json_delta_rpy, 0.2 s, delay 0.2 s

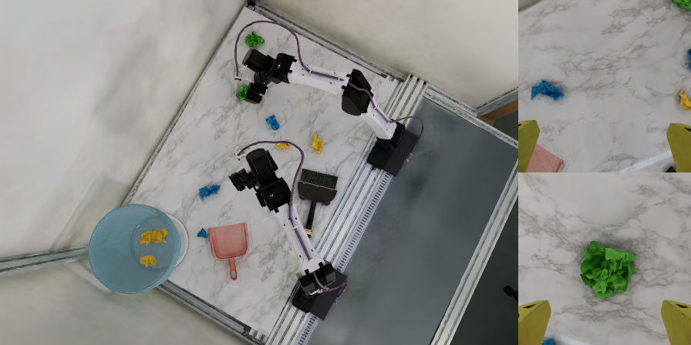R 558 -221 91, 40 12 -91, 28 -96 0, 84. L 402 64 228, 53 -17 -83, -42 -90 -8, 93. Camera 282 197 1344, 7 -12 -99, -87 -49 0

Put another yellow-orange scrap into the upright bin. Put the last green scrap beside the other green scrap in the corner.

{"left": {"position": {"x": -15.2, "y": -39.6, "z": -29.6}, "rotation": {"roll": 1.3, "pitch": 4.1, "yaw": -4.0}}}
